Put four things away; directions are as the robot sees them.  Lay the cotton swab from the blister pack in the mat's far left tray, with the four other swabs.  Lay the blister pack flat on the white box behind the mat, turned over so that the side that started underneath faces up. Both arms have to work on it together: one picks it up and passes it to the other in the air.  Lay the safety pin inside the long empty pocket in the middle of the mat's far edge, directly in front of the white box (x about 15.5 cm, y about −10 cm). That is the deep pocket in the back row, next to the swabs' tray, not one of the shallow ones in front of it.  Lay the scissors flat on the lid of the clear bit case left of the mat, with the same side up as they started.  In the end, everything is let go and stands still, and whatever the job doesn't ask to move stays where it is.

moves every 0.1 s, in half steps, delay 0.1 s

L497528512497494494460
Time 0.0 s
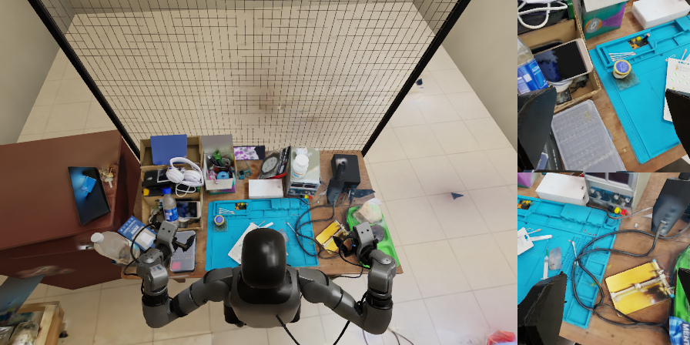C560 R576723319467560573593507537080e585716254 L437726323535557574592496460080e430723259

L493556523493490487460
L493578529488488481460
L498560518487494487465e505512494
L508558521487496489477e505506494
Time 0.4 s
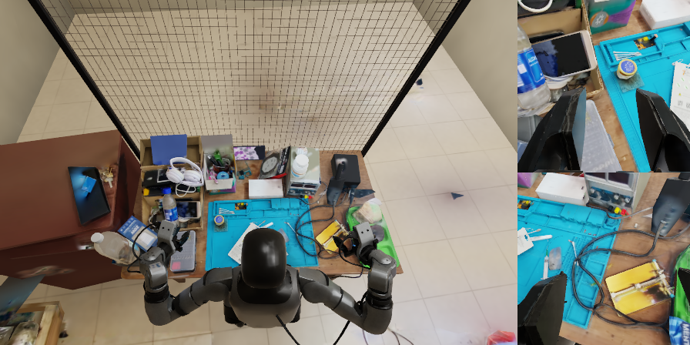C560 R576723319467560573593507537080e585716254 L435735327534557575594489467029e431727260

L519560526489498489491
L529570533492498485500
L522552520493500489500
L530552519491504491500e500502504
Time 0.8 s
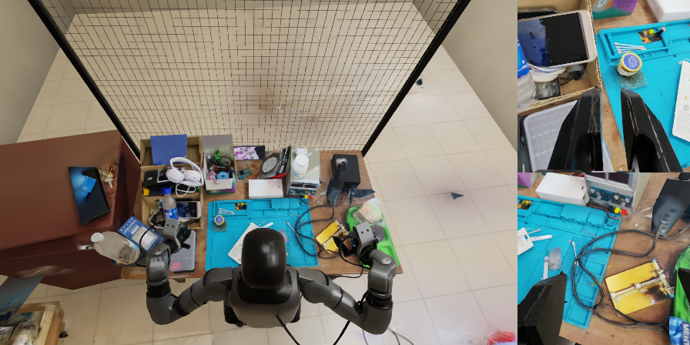C560 R576723319467560573593507537080e585716254 L438746331535560572593480470014e431730261

L538552524491506493500e495498511
L551560532489508491500
L538540524493506493500
L544538521492510495500
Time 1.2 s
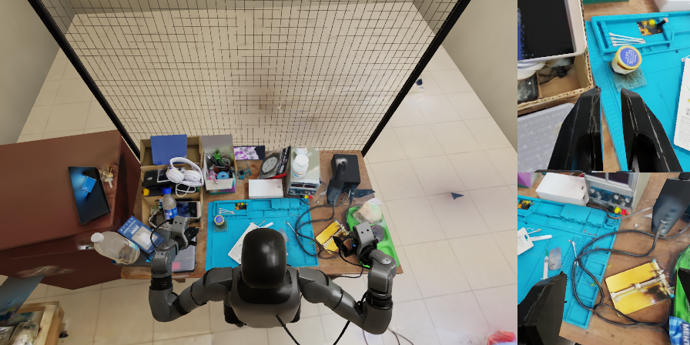C560 R576723319467560573593507537080e585716254 L443756335539562568592474470014e431732264

L552540522492512497500
L567546527492516497500
L551534516494512497500
L555532512494514499500
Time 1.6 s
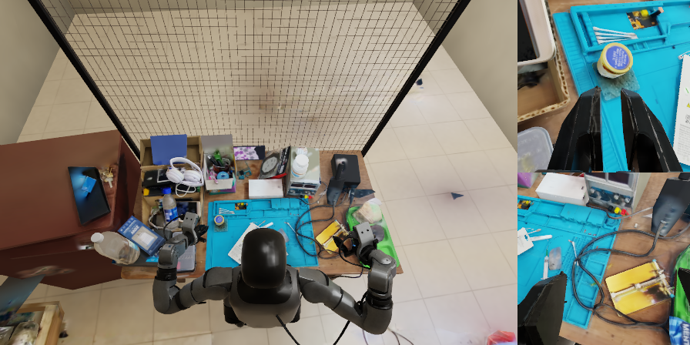C560 R576723319467560573593507537080e585716254 L451763339544564562590471466014e431735269

L563528515496516502500
L578532521496520502500
L557524510496516502500
L560522506498518504500
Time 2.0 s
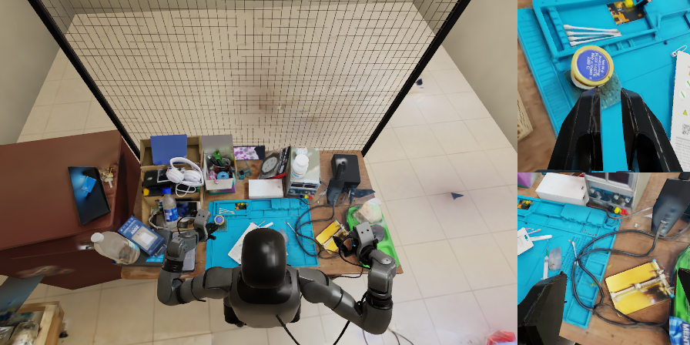C560 R576723319467560573593507537080e585716254 L461768343548566557587471460014e432738276

L570520508499520506500
L585520511501526508500
L564516501499520506500
L565516495501522508500
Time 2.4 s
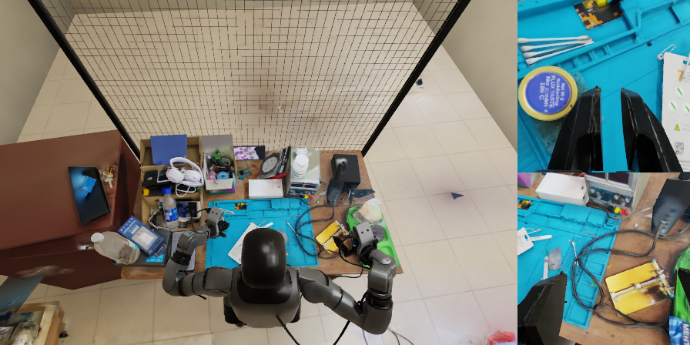C560 R576723319467560573593507537080e585716254 L472772346552568551583474451014e434741284

L571512498505526513500
L584508501509530513500
L579510496508530517500
L571508494508528517500
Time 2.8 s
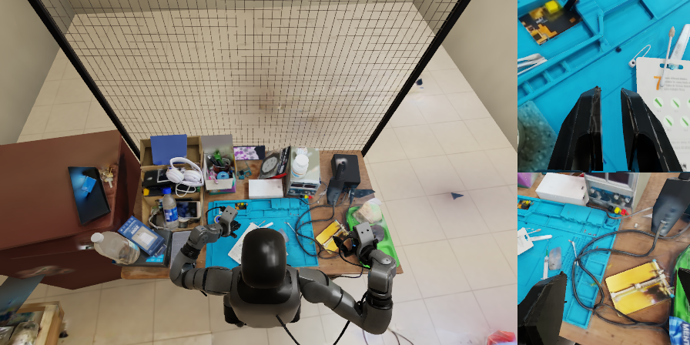C560 R576723319467560573593507537080e585716254 L484774346555570545577479439014e437744292

L559504494510526517500
L543502493509520513500e511494531
L535500494511516511500e505490527
L533494496511516507500
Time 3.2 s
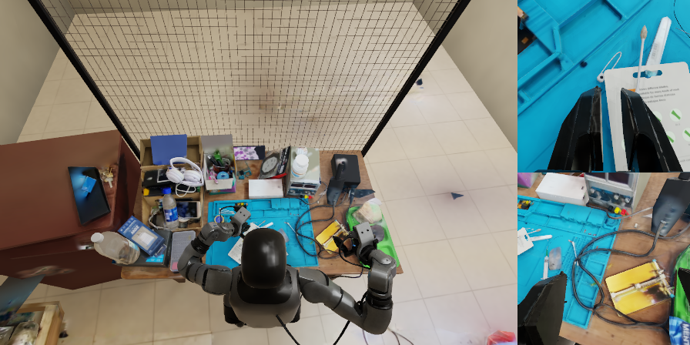C560 R576723319467560573593507537080e585716254 L493776346553574541570489429014e442746299

L539490494510516503500
L532488497510514503500
L526490499508510505500
L520490500508510505500
